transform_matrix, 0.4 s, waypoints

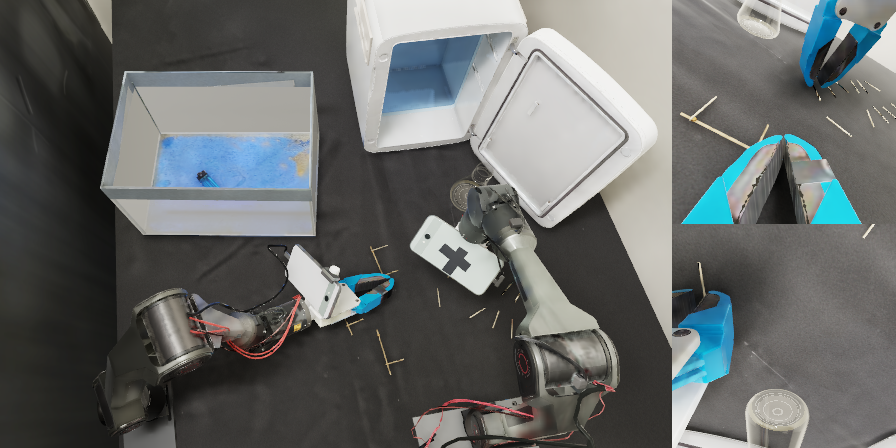R 316 -282 16, -1 -1 -100, 59 80 -2, 13. L 261 -132 19, 47 -80 -38, -69 -60 40, 0. Camera 20 -30 968, 36 1 -93, 7 -100 1
right matrix: -0.805 0.594 -0.012 0.316 0.594 0.805 -0.011 -0.282 0.003 -0.016 -1.000 0.016; gripper: 0.013
left matrix: 0.542 -0.695 0.473 0.261 -0.075 -0.601 -0.796 -0.132 0.837 0.396 -0.378 0.019; gripper: 0.000

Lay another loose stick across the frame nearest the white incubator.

right matrix: -0.804 0.594 0.007 0.317 0.594 0.805 -0.012 -0.283 -0.012 -0.005 -1.000 0.008; gripper: 0.014
left matrix: 0.539 -0.694 0.477 0.261 -0.075 -0.603 -0.794 -0.132 0.839 0.393 -0.377 0.019
